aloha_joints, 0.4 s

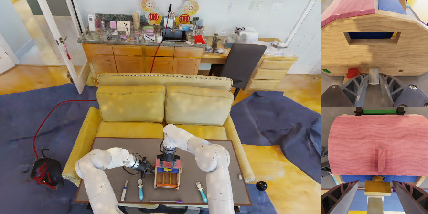R joints 28 -95 -59 -71 -142 50 -51, 390 0 364, -27 2 -96, 1 -100 -2, 55. L joints -13 -56 71 -83 -77 -29 -32, 403 94 253, 1 -72 -69, -100 0 -1, 15. Camera -59 54 1451, 67 1 -74, 5 -100 3
[-0.225, -0.982, 1.236, -1.450, -1.342, -0.507, -0.567, 0.19, 0.495, -1.659, -1.030, -1.238, -2.479, 0.881, -0.899, 0.69]

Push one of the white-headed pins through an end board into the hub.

[-0.229, -0.980, 1.240, -1.452, -1.341, -0.504, -0.564, 0.00, 0.514, -1.661, -1.030, -1.217, -2.426, 0.917, -0.954, 0.70]
